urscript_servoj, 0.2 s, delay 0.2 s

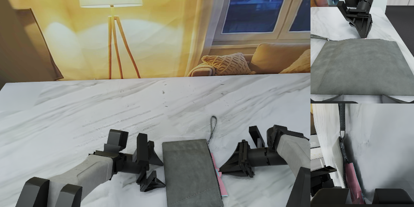R joints -18 146 117 -62 -56 3, 459 -225 19, 26 79 -55, -23 -51 -83, 7. L joints -13 132 89 -13 63 53, 455 -19 10, 5 -93 -37, -100 -5 0, 74. Camera 102 -7 696, 71 0 -70, -2 -100 -2
servoj([-0.3215, 2.5533, 2.0445, -1.0769, -0.9846, 0.0523]) # right
rq_move(232) # right
servoj([-0.2228, 2.3067, 1.5577, -0.2253, 1.1079, 0.9245]) # left
rq_move(1) # left

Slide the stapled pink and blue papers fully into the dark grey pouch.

servoj([-0.3211, 2.5405, 2.0622, -1.0982, -0.9750, 0.0471]) # right
rq_move(255) # right
servoj([-0.2297, 2.3216, 1.5334, -0.2091, 1.0954, 0.9250]) # left
rq_move(0) # left
